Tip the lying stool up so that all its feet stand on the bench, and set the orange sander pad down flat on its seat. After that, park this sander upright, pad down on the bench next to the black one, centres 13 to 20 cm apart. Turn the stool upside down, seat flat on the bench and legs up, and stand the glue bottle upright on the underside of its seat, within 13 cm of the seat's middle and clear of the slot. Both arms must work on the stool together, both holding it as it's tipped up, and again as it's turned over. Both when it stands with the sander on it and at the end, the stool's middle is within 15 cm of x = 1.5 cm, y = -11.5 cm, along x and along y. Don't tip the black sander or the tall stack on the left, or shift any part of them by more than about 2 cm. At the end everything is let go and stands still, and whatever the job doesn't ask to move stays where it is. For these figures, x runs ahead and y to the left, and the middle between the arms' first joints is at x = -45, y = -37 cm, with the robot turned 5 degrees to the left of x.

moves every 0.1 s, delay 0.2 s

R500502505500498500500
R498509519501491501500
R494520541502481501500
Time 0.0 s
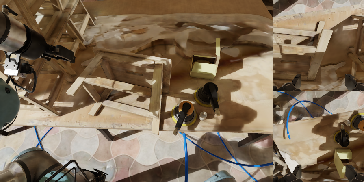C557 R601586308511587548403499523088 L423591348508589544402498522087

R485535566503469502500
R472552589505458503500
R453570607507448503500
R457559587506457503500
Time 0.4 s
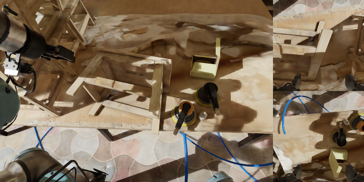C557 R600590316503587550401498510088 L423591348508589544402498522087

R437573592508452504500
R415585592510448505500
R427571572508458504500
R405584571510453505500
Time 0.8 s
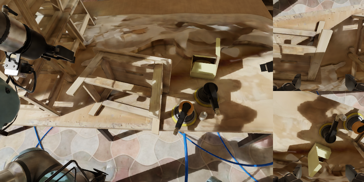C557 R590605339481584551405496471088 L423591348508589544402498522087

R426563548508466504500
R405576546510461505500
R388586539511458506500
R406571528509466505500
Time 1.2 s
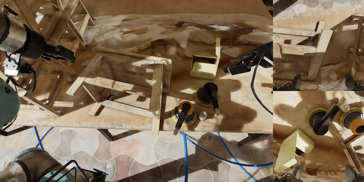C557 R570624357459579546422496438088 L423591348508589544402498522087

R396576520510464506500
R397574510510466507500
R402569503510468507500
R419557498508474506500
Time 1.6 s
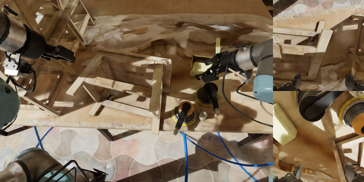C557 R546642365443573537445499417088 L423591348508589544402498522087

R444539497506483504500
R466523497503490502500
R482512498502495501500
R491506499
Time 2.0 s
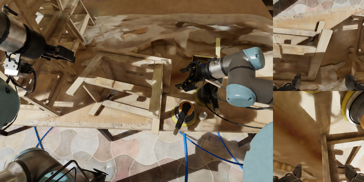C557 R527656366432568528465503406088 L423591348508589544402498522087

R496503499
R498502499
R498501499
hold
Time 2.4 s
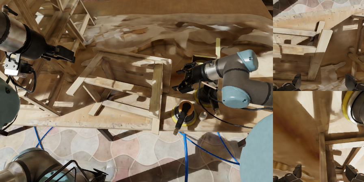C557 R524658365431567527468504406088 L423591348508589544402498522087

hold
L501501501499500501500
L502503504495501503500
L505507508490502506500
L508511514483503510500
L510516519476505513500
L512521523470506516500
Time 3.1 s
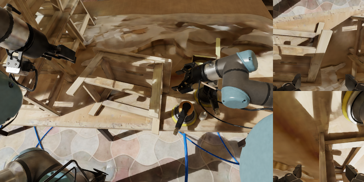C557 R523658365431567527468505405088 L424592349506591541403496522087

L514526526464507518500
L514531528459507519500
L514535530455507520500
L514538530452507519500
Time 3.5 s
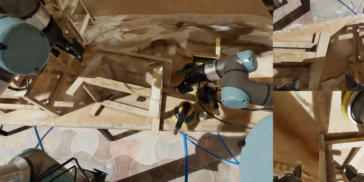C557 R523658365431567527468505405088 L427597354495598518405490529087

L513540529451507518500
L512541528451506517500
L510541526452505515500
L509540524454504513500
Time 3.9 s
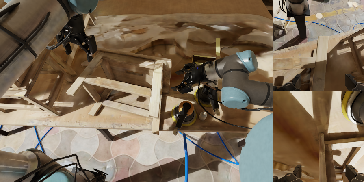C557 R523658365431567527468504405088 L430606361479596481409487539087

L507537521458503511500
L506533518463502509500
L505527514469501507500
L503520510477500505500
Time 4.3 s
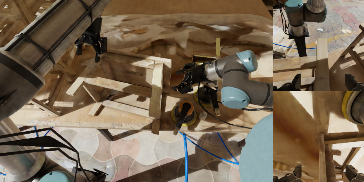C557 R523658365431567527468504405088 L433615367467578448411493546087

L502513506485500503500
L501507504492500502500
L500503502496500501500
hold
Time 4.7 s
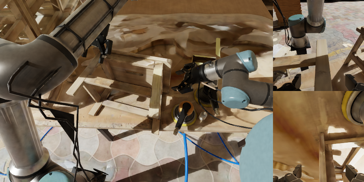C557 R523658365431567527468504405088 L434621370463564433412499547087

hold
hold
hold
hold
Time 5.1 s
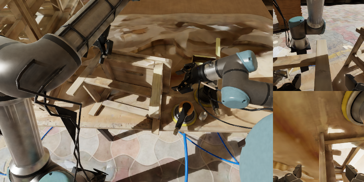C557 R523658365431567527468504405088 L434621370462562431412499547087

R496504502500500500462 L498504496500500500478
R492508504500500500462 L496508492500500500478
R489512505500500500462 L493512488500500500478
R487514505 L492512487
R485515506500499500475 L491513485500500500489
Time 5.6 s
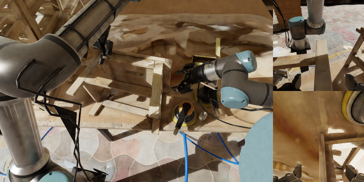C557 R522659365431567527468504405081 L433622370462562431412499547082

R484515506500499500490 L491514484
R483516506 L491514483
R484515506 L491514484
R488511505500500500460 L494510488501500500460
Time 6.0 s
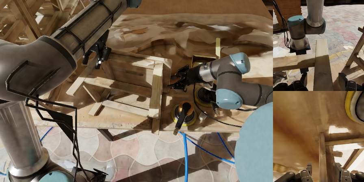C557 R519662367431567526468504405049 L431625366462562431412500547065

R492507503500500500460 L496506492501500500460
R495503502500500500460 L498503495501500500460
R497501501 L499500497
R498499501500500500463 L499499498500500500460
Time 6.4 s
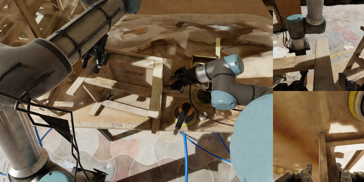C557 R516665368431567526468504405044 L430628363462562431412499547060

R499499501500500500478 L499498499500500500460
R499491501501500500483 L500491498501500500461
R499484501502500500483 L499485498501500500461
R499467504507499498483 L497475493507499498461
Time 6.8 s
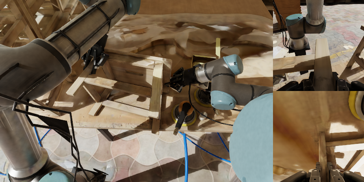C557 R516665368431567526468504405017 L429628363462562431412499547038

R499452507513499496490 L495467489513499496490
R499435511519499494490 L493460484519499494490
R499423513524498492490 L491455481523499492490
R498420512525498492490 L490455480524499492490
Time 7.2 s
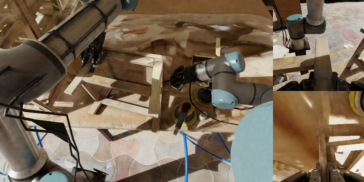C557 R516659369431567529468508405017 L429624362464566434412499547038

R497421511525498492490 L490456481524499492490
R497438509523498493490 L491472482523499493490
R496454508522498493490 L492488484521498494490
R497469507520499494490 L493501485520498494490
